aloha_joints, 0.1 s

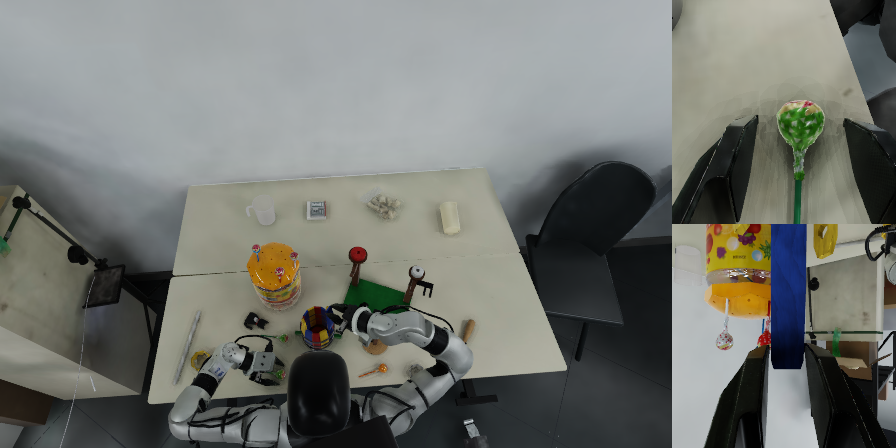R joints -80 -76 19 -31 -47 -60 27, 245 -21 264, 49 71 -52, -82 57 0, 17. L joints -18 79 -32 -6 -28 -14 -69, 159 139 17, -18 -73 -66, -97 23 2, 48. Camera -106 -13 1159, 57 -3 -82, -5 -100 0
[-0.317, 1.382, -0.559, -0.112, -0.488, -0.252, -1.200, 0.58, -1.397, -1.335, 0.328, -0.533, -0.815, -1.043, 0.474, 0.21]

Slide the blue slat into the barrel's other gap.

[-0.317, 1.382, -0.559, -0.112, -0.488, -0.252, -1.200, 0.58, -1.378, -1.325, 0.323, -0.552, -0.831, -1.032, 0.474, 0.00]
